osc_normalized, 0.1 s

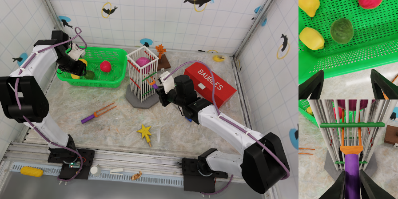R 295 -69 184, 61 60 -51, 70 -71 0, 18. L 385 338 155, 34 -6 -94, -22 -98 -2, 60. Camera -156 -47 829, 52 2 -85, 8 -100 2

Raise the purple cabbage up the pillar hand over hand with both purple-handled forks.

[0.000, 0.000, 0.000, 0.000, 0.000, 0.000, 1.00, -0.104, -0.015, -0.018, -0.019, -0.013, -0.077, -0.05]
